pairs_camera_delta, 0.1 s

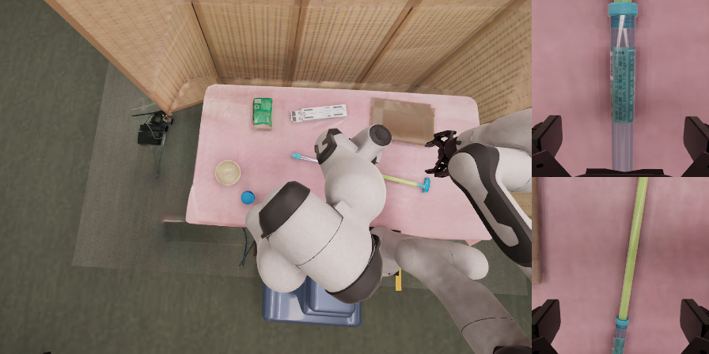R 571 -65 742, 0 14 99, -10 98 -14, 85. L 328 -74 928, 0 14 99, -24 96 -14, 85. Camera 1023, 0 -14 -99

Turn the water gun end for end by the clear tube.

L: position x=+1 y=+0 z=+3 rotation rx=+0.2 ry=+0.1 rz=+0.1 grip=-2
